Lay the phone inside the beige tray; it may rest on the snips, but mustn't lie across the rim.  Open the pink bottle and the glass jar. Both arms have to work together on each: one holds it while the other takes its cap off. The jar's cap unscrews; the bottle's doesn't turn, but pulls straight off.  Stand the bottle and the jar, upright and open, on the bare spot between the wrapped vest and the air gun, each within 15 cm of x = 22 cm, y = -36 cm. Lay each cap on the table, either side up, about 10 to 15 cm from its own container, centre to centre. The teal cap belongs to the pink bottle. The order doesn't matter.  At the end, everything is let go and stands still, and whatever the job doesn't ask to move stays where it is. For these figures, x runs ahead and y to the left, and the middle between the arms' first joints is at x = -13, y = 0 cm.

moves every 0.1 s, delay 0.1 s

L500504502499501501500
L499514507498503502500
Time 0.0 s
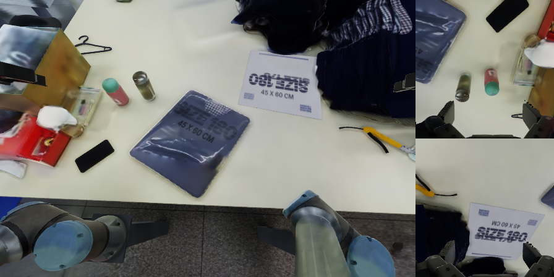C565 R619582318502588548400499505088 L385580327501586551400499503087

L497530514496506505500
L495546519493509507500
L492561522491512509500
L488575522489514510500
L483586518487516510500
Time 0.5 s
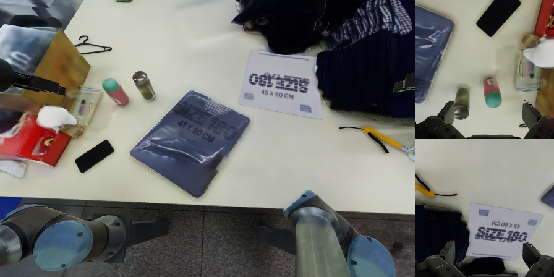C565 R619582318502588548400499505088 L383598334499590543402491516087

L479594511486518510500
L476599502485519508500
L474601493485520507500
L473599483485520505500
L474594474485520503500
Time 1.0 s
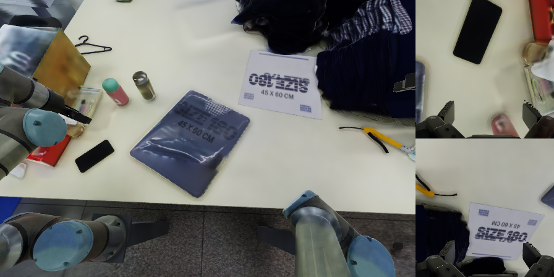C565 R619582318502588548400499505088 L374637337496597525411484543087

L476586467486519501500
L479576464487517499500
L483564463490515498500
L487552466492512498500
L492538472494510499500
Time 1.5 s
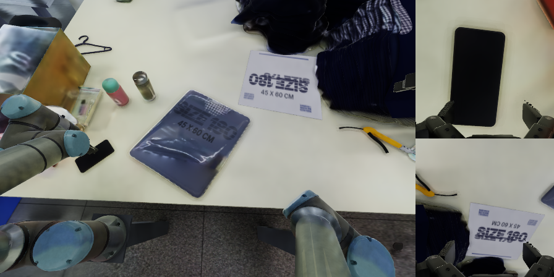C565 R619582318502588548400499505088 L364675323498600506428495569087

L495523483496506499500
L498510492498503499500
L499502498
hold
hold
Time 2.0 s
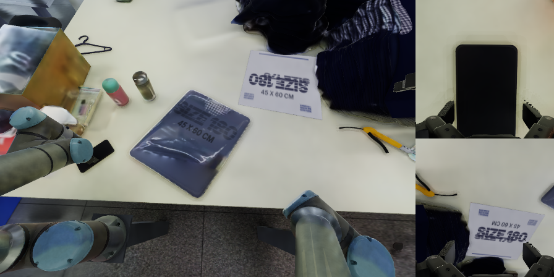C565 R619582318502588548400499505088 L362685315500600500435500576087

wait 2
L501503499
L501505498
L501508498
L501508499
L501507500
L501506500
L500505500
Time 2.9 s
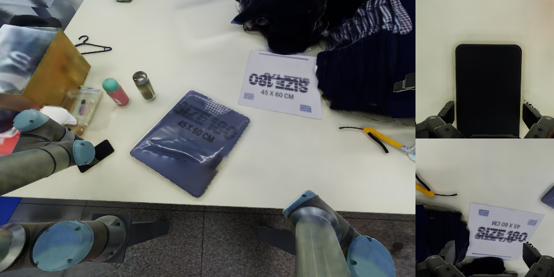C565 R619582318502588548400499505088 L362688315500600500435500576087

L500505499
L500504500
L500503499
L500502500
hold
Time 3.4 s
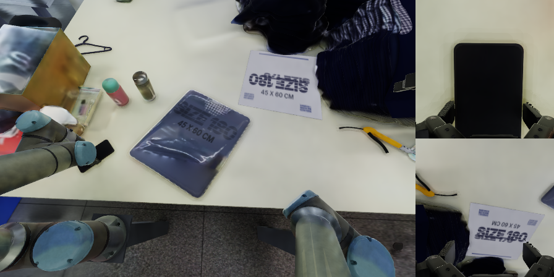C565 R619582318502588548400499505088 L362689315500600500435500576087

hold
hold
L500500500500500500460
L500500500500500500460
L500500500500500500460
L500497499500500500460
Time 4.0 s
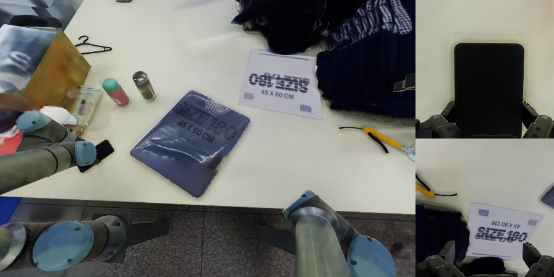C565 R619582318502588548400499505088 L362689315500600500435500576083

L500493500500500500460
L500485499500500500460
L506474517500492500490
L512465533500484500490
L517459546501478500490
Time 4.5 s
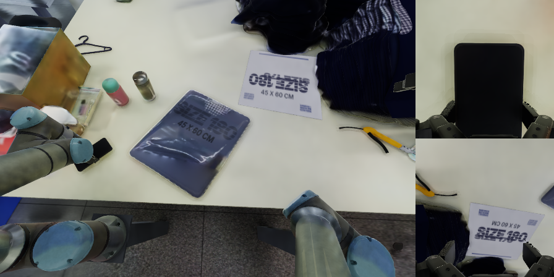C565 R619582318502588548400499505088 L363683317500600499431501572083

L516459544501478500490
L516459545500478500490
L515459545500478500490
L514460546500478500490
L512460545500478501490
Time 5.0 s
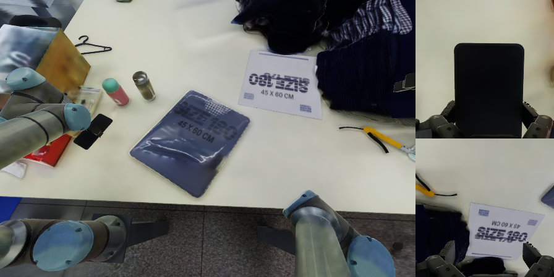C565 R619582318502588548400499505088 L370665337501600500410501544083

L507460546500478500490
L502460546500478500490
L494461547500483500490
L488462546500488500490
L480464545500495500490
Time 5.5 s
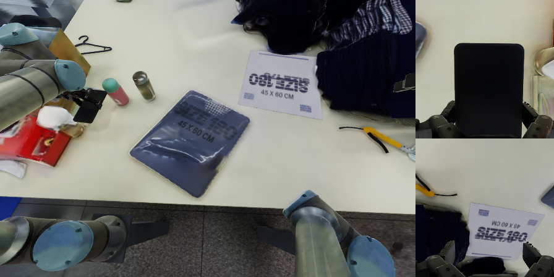C565 R619582318502588548400499505088 L372648356500600500401500515083

L477465544
L475465544
L474466544
L472467543
L471467543
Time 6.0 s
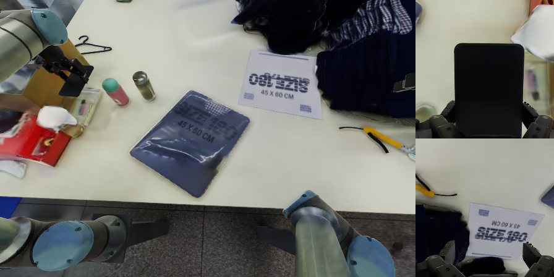C565 R619582318502588548400499505088 L361631379500600500401500511083

L481479527
L492491512
hold
hold
hold
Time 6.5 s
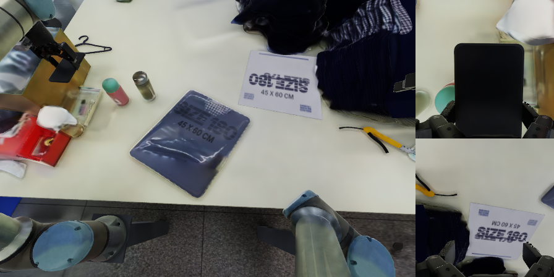C565 R619582318502588548400499505088 L355624387501600500401501511083

L497507502500500502490
L486528508500499505490
L472557513501498509490
L460581514501497513490
L453592509501497515490
L452592503500497516490
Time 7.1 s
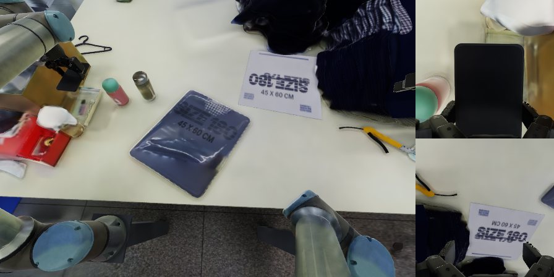C565 R619582318502588548400499505088 L347641391491600501401491509083

L455584496501497515490
L463567492501497513490
L476543492500498508490
L489520495500499504490
L497506498
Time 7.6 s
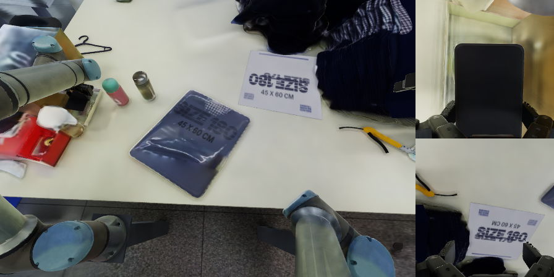C565 R619582318502588548400499505088 L328675391470595501405470504083

hold
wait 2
L498504500
L497509500
L495515500
L495516499
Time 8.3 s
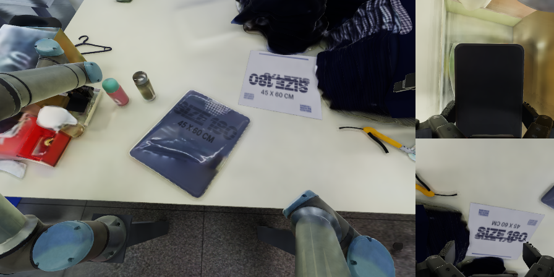C565 R619582318502588548400499505088 L327678391469595502405469504083

L496513499
L497509499
L498506499
L498504499
L499502499
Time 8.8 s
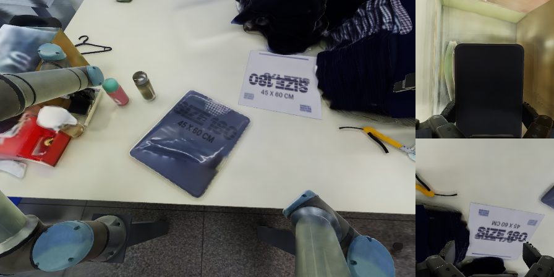C565 R619582318502588548400499505088 L326682391469595502405469504083

L499502499
L500502499499500500514
L500502499499500500505
L503491499499500500505
L506481500
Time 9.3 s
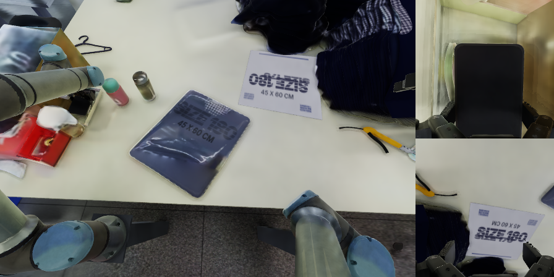C565 R619582318502588548400499505088 L326682390469595501405469505086

L513459500
L518445500
L514437501
L506441501
L517453504
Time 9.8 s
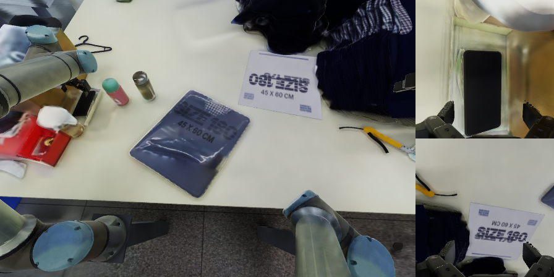C565 R619582318502588548400499505088 L331663390469595501405469505088

L533462505
L546469507
L546468507
L546468508
L546468507
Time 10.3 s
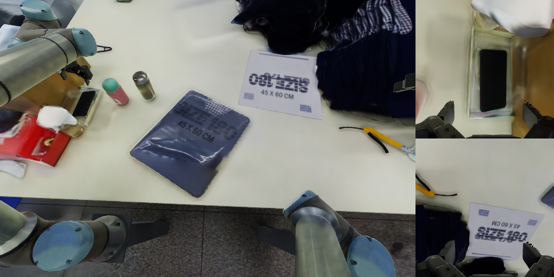C565 R619582318502588548400499505088 L346646392469595501405469505088

L529479505
L513490502
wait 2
R501507502499501503500
R504527506495505510500
R507557510489510521500
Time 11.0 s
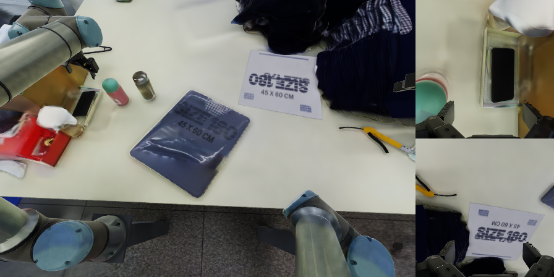C565 R619584318500588548400497506088 L356640393469595501405469505088

R507586511483516531500
R502607507477521539500
R491618499471526544500
R478621490465529547500
R464615480461531548500
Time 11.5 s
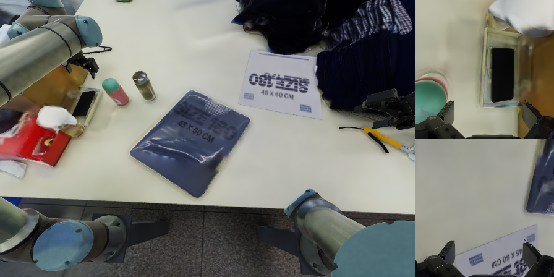C565 R619626321461589523422455542088 L356640393469595501405469505088

R452602472458530547500
R443584467456528545500
R440564466456525541500
R443546468459521536500
R450529473464516530500
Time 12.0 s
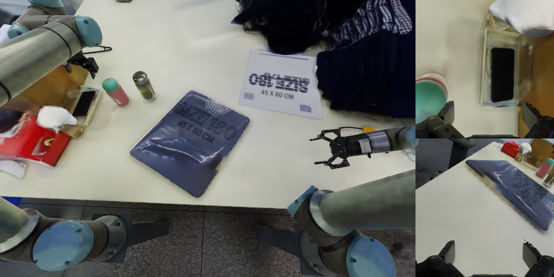C565 R599664309417555504481464591088 L356640393469595501405469504088

R461517479472511523500
R475508487482507515500
R489503494492504507500
R497500499
hold
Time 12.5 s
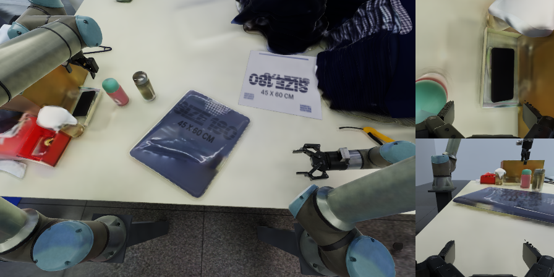C565 R583673301403526504504500600088 L356640393469595501405469504088

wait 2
L517503505501500497500
L559510516502500490500
L612518525502500482500
L646522525499500477500
L599515514499500485500
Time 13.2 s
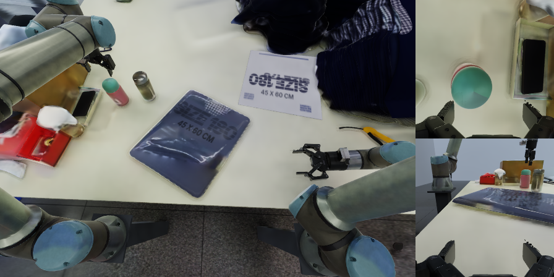C565 R583673301403526504504500600088 L381643399483598503402483504088

L587511506498500487500
L561508501498499491500
L552506501498500492500
L512503500
hold
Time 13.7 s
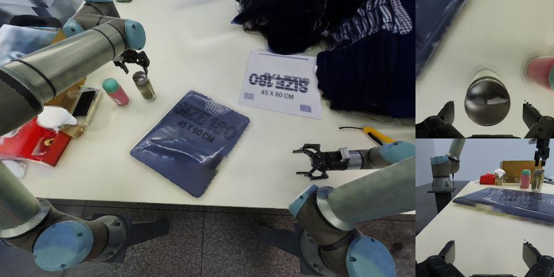C565 R583673301403526504504500600088 L415647402500600500400500504088

hold
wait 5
L500506501
L501510501
L501515501
L501516500
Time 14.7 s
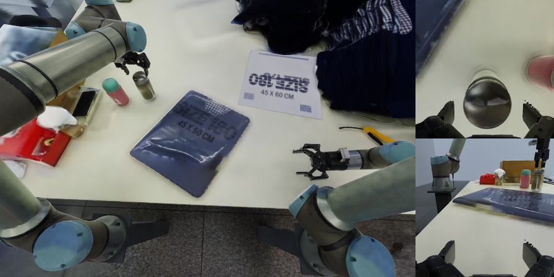C565 R583673301403526504504500600088 L414650402500600500400500504088

L500515500
L500511500
L500507500
L500505500
L500503500
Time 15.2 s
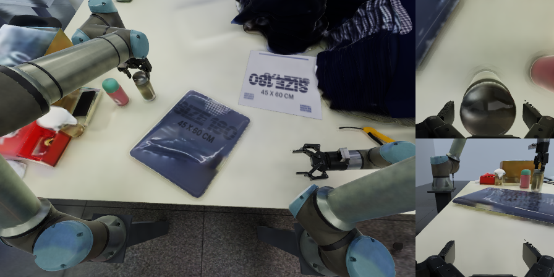C565 R583673301403526504504500600088 L414655402500600500400500504088

hold
hold
hold
hold
L500500500500500500460
L500499500500500500460
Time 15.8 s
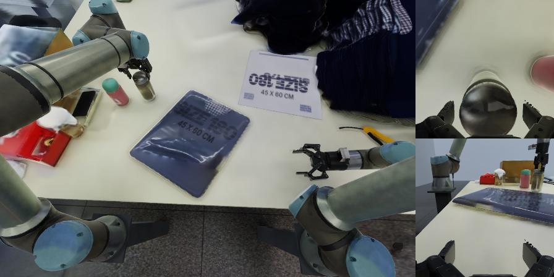C565 R583673301403526504504500600088 L414655402500600500400500504088

L500499500500500500460
L500499500500500500467
L500492500500500500471
L500484500500500500471
L500465500500500500471
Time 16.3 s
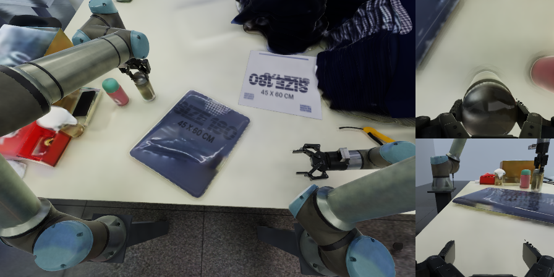C565 R583673301403526504504500600088 L414655402500600499400500504069

L501451501
L517449492
L533457482
L545463473
L544464473
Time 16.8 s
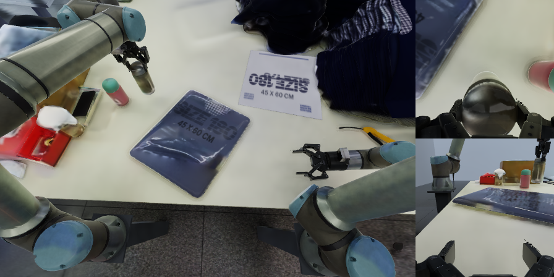C565 R583673301403526504504500600088 L421637398500600499400500504069

L544463473
L545463473
L545462473
L544462474
L528475484
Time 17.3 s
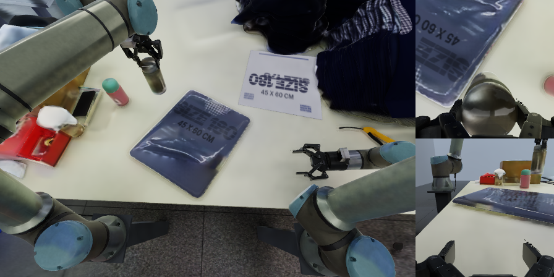C565 R583673301403526504504500600088 L439623386500600499400500504069

L512487493
L500497500
L500497500
L500497500
L500497500
L500498500
hold
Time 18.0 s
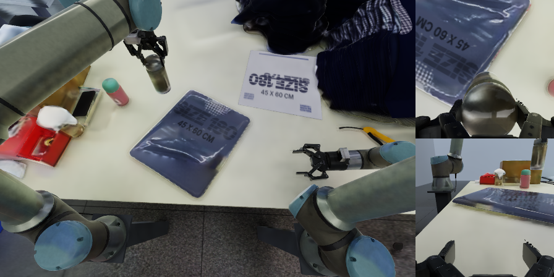C565 R583673301403526504504500600088 L446617382500600499400500504069

hold
L510501500500502500490
L538507497500507500490
L579516491500514500490
L619526479500522500490
L647532463500527500490
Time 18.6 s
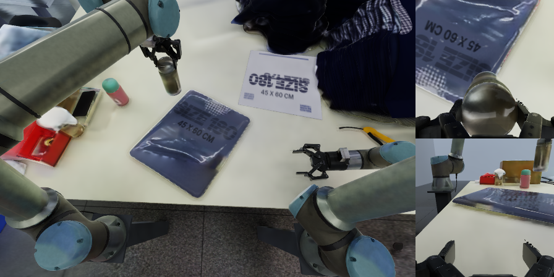C565 R583673301403526504504500600088 L464620380500600500401500515069

L601523470500519500490
L609526455500521500490
L625533433500525501490
L613529438500523500490
L604530427500522500490
